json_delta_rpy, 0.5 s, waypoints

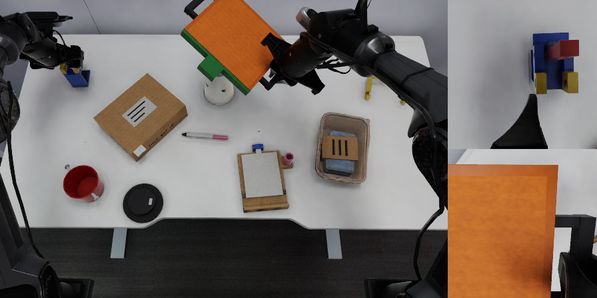R 435 -105 246, 28 25 -93, -56 -74 -37, 11. L 556 420 121, 35 1 -94, 3 -100 0, 65. Camera 10 -2 857, 39 2 -92, 1 -100 -1

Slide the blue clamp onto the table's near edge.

{"right": {"position": {"x": 30.1, "y": -58.8, "z": -13.1}, "rotation": {"roll": -6.0, "pitch": -0.8, "yaw": 2.7}, "grip": 0.00}, "left": {"position": {"x": 3.1, "y": 8.5, "z": -0.7}, "rotation": {"roll": -0.1, "pitch": -0.5, "yaw": 1.2}, "grip": 0.66}}
